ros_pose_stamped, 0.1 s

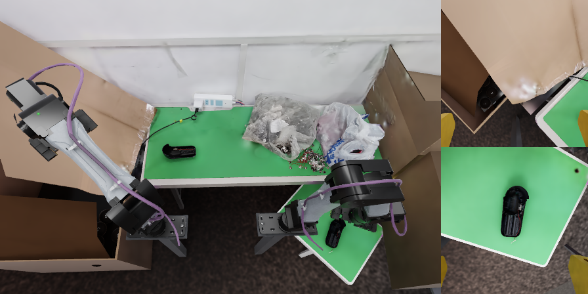R 27 -493 -31, 16 -21 -96, -40 -91 13, 93. L 183 429 328, 36 39 -85, 74 -67 0, 92. Camera -194 20 899, 51 -2 -86, -3 -100 1
right_pose: {position: {x: 0.0270, y: -0.4926, z: -0.0313}, orientation: {x: 0.971, y: -0.194, z: 0.103, w: 0.090}}
right_gripper: {position: 0.0928}
left_pose: {position: {x: 0.1826, y: 0.4292, z: 0.3281}, orientation: {x: -0.879, y: -0.390, z: -0.251, w: 0.110}}
left_gripper: {position: 0.0924}

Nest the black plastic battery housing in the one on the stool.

right_pose: {position: {x: 0.0692, y: -0.4585, z: 0.0415}, orientation: {x: 0.968, y: -0.123, z: 0.190, w: 0.106}}
right_gripper: {position: 0.0930}
left_pose: {position: {x: 0.1826, y: 0.4293, z: 0.3282}, orientation: {x: -0.879, y: -0.390, z: -0.252, w: 0.110}}
left_gripper: {position: 0.0929}
